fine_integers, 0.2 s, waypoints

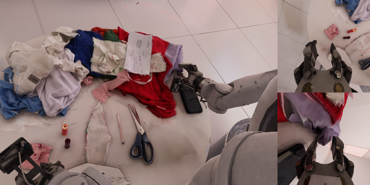R 452 -222 52, 90 0 -43, 43 -15 89, 49. L 222 463 168, 52 24 -82, 42 -91 0, 41. Camera 62 462 822, 36 -46 -81, -44 -85 28
45217,-22236,5184,16654,14324,10440,4864,22204,46348,16761,-28108,-6256,-8795,4065

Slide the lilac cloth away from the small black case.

45121,-22028,5111,16658,14315,10479,4648,22199,46343,16768,-28113,-6256,-8800,4220
